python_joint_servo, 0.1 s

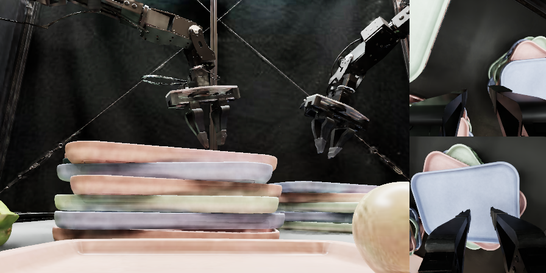R joints -60 -11 29 16 56 6, 280 -251 160, 12 35 -93, 31 -90 -30, 24. L joints 22 19 -11 8 67 -91, 214 3 164, 20 -21 -96, 35 -90 27, 24. Camera -310 15 36, 97 1 26, 0 -100 1
right.servo_j([-1.044, -0.195, 0.501, 0.281, 0.972, 0.098])
right.gripper.move(0.024)
left.servo_j([0.376, 0.337, -0.195, 0.146, 1.176, -1.592])
left.gripper.move(0.024)

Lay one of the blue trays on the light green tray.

right.servo_j([-1.179, -0.181, 0.603, 0.347, 0.965, -0.137])
left.servo_j([0.299, 0.504, -0.349, 0.193, 1.176, -1.718])
